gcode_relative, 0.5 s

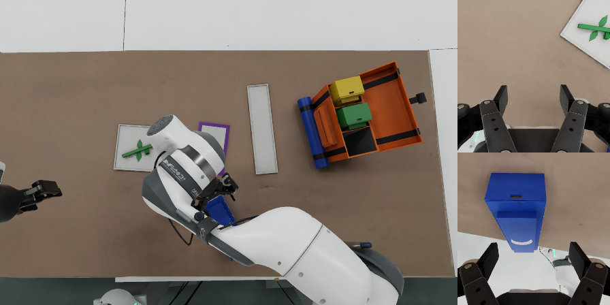R 381 21 98, -56 -33 -76, 50 -87 1, 87. L 416 438 263, 1 0 -100, 47 -88 0, 64. Camera 450 -11 870, 12 1 -99, -1 -100 -1

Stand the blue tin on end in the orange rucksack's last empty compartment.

T1 G91 G1 X-4.1 Y8.6 Z-16.7 A-0.9 B2.0 C0.3 S87.3
T2 G91 G1 X0.0 Y0.0 Z0.0 A0.0 B0.0 C0.0 S64.2
